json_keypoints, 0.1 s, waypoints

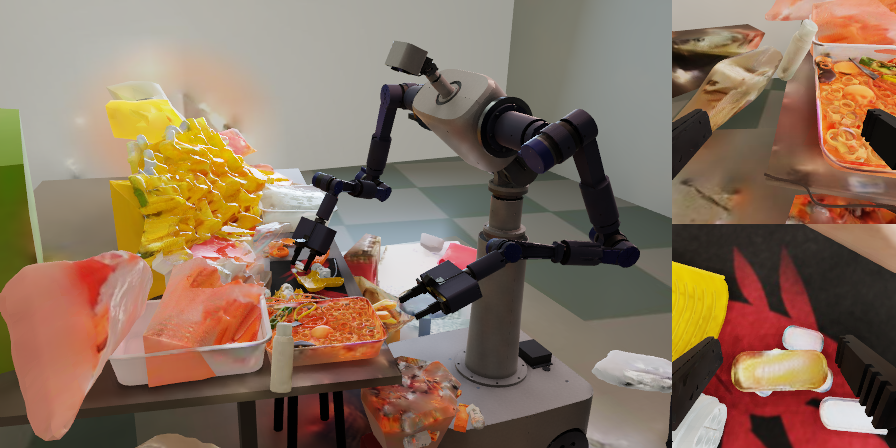R 470 -207 29, 53 19 -83, 34 -94 0, 62. L 379 420 165, 93 -2 -37, -2 -100 -1, 82. Camera 1009 1614 861, -32 -88 -34, -94 34 0
{"right": {"points": [406.7, -230.1, 128.8, 456.0, -168.5, 29.6, 483.7, -245.2, 29.2]}, "left": {"points": [267.7, 422.1, 208.4, 378.1, 368.8, 164.0, 380.6, 470.8, 165.0]}}

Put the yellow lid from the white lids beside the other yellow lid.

{"right": {"points": [406.6, -229.6, 126.8, 458.8, -177.3, 27.2, 480.2, -236.6, 27.1]}, "left": {"points": [267.5, 421.9, 208.4, 378.0, 368.8, 163.9, 380.4, 470.7, 165.0]}}
